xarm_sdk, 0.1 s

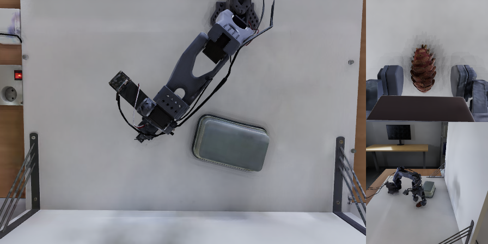R 205 -169 27, 6 -9 -99, -73 67 -10, 62. Camera 173 -120 618, 7 1 -100, -1 100 1
arm.set_servo_cartesian([205.0, -169.3, 26.9, -174.0, -1.3, -132.6])
arm.set_gripper_position(535)

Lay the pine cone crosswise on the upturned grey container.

arm.set_servo_cartesian([206.8, -171.0, 21.3, -174.5, -1.3, -132.6])
arm.set_gripper_position(183)
